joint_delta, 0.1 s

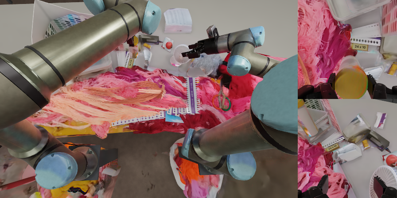R joints 65 -81 125 -136 -43 110, 552 -221 246, 34 65 -68, 77 -61 -20, 75. L joints 54 -71 86 -105 -90 61, 574 68 307, 0 0 -100, 99 -12 0, 53. Camera 76 17 856, 32 -4 -95, -3 -100 3

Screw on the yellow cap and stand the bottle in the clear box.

R517550345715423496499 L560462553486501559460
